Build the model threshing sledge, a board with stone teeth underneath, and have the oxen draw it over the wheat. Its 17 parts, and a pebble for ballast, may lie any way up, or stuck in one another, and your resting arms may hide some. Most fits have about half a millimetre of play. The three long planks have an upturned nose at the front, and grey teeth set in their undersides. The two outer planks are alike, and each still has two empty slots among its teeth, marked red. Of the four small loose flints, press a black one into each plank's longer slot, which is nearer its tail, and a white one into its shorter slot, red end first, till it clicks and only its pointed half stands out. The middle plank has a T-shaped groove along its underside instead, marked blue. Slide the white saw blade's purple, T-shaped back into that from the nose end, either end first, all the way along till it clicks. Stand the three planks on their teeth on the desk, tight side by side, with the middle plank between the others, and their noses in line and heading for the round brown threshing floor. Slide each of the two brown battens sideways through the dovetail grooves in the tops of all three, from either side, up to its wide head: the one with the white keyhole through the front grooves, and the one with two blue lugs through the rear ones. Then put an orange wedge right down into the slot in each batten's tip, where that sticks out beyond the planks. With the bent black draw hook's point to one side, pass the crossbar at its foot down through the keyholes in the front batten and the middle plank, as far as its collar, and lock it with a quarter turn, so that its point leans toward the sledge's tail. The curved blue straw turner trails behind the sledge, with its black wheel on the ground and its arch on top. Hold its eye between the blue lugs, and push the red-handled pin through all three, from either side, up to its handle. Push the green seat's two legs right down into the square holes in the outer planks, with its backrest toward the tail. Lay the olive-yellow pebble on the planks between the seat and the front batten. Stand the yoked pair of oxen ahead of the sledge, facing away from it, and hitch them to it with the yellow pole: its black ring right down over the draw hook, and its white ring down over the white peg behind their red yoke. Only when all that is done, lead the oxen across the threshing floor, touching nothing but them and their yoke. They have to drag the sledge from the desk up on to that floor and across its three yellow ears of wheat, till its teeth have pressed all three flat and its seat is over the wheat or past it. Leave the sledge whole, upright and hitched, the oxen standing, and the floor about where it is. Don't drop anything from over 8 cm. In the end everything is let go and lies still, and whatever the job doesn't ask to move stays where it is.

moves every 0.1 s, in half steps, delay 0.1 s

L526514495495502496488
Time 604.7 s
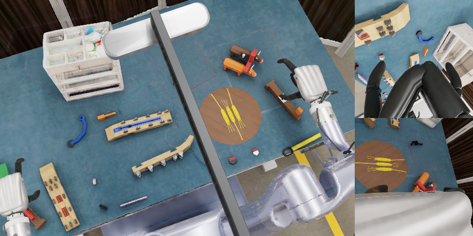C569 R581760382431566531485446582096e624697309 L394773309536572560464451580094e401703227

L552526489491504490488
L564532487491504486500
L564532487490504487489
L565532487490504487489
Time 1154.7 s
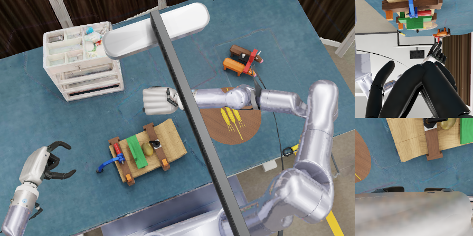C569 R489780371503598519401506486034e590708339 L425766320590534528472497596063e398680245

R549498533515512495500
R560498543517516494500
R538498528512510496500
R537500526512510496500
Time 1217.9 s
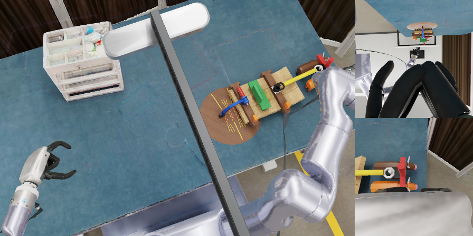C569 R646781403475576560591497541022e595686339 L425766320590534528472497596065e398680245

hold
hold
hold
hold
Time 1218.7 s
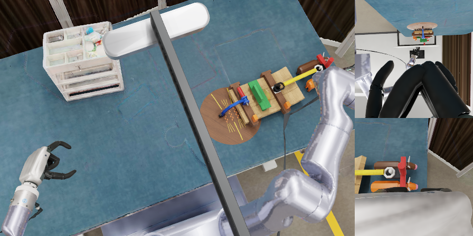C569 R645781403475576560591498541022e595686339 L425766320590534528472497596065e398680245

hold
hold
hold
hold
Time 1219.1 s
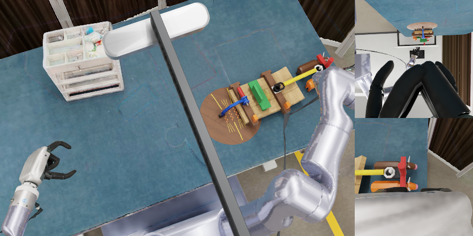C569 R645781403475576560591498541022e595686339 L425766320590534528472497596065e398680245

done
